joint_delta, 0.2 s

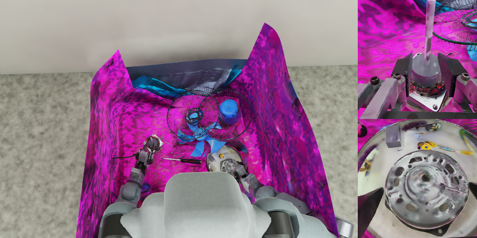R joints -77 39 -21 81 33 12 3, 260 -236 27, 58 40 -71, 57 -82 1, 101. L joints 88 -71 -18 -81 -11 -17 6, 386 185 109, 88 -29 -38, -31 -95 0, 31. Camera 36 47 1583, 31 -1 -95, -3 -100 0

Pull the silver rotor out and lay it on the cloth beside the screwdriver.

R500500500500500500500501 L486501513514495501495499
